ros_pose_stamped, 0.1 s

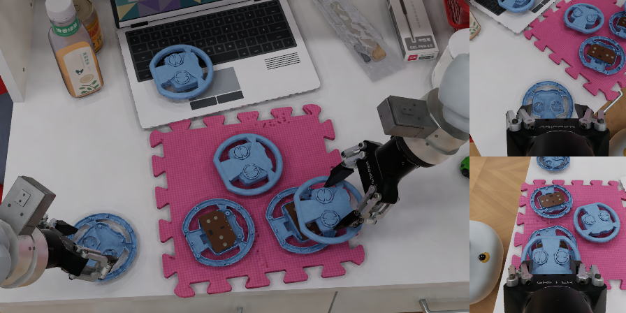R 509 -138 63, -1 50 -86, 100 3 0, 63. L 498 202 56, 36 -34 -87, -69 -72 0, 75. Camera 86 59 1007, 48 -6 -87, -13 -99 0
right_pose: {position: {x: 0.5091, y: -0.1379, z: 0.0627}, orientation: {x: -0.674, y: -0.691, z: -0.182, w: 0.186}}
right_gripper: {position: 0.0631}
left_pose: {position: {x: 0.4975, y: 0.2016, z: 0.0564}, orientation: {x: 0.898, y: -0.359, z: 0.237, w: 0.096}}
left_gripper: {position: 0.0746}

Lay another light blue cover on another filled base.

right_pose: {position: {x: 0.5153, y: -0.1094, z: 0.0636}, orientation: {x: -0.640, y: -0.722, z: -0.173, w: 0.195}}
right_gripper: {position: 0.0526}
left_pose: {position: {x: 0.4953, y: 0.2086, z: 0.0548}, orientation: {x: 0.899, y: -0.351, z: 0.243, w: 0.097}}
left_gripper: {position: 0.0749}
